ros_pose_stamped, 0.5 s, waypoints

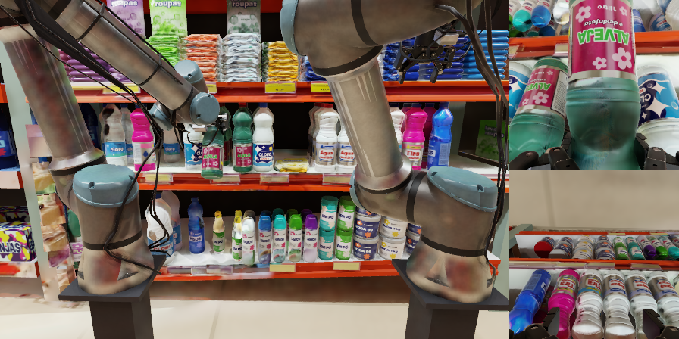R 369 -413 319, 48 -2 -88, 1 100 -2, 87. L 514 218 156, 78 -8 -62, 8 100 -4, 65. Camera -582 26 279, 97 4 -23, 4 -100 0
right_pose: {position: {x: 0.3692, y: -0.4128, z: 0.3186}, orientation: {x: 0.000, y: 0.969, z: -0.011, w: 0.246}}
right_gripper: {position: 0.0870}
left_pose: {position: {x: 0.5138, y: 0.2179, z: 0.1556}, orientation: {x: 0.028, y: 0.899, z: -0.033, w: 0.436}}
left_gripper: {position: 0.0648}

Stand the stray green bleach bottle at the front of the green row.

right_gripper: {position: 0.0876}
left_pose: {position: {x: 0.5557, y: 0.2169, z: 0.1608}, orientation: {x: 0.027, y: 0.897, z: -0.036, w: 0.439}}
left_gripper: {position: 0.0260}
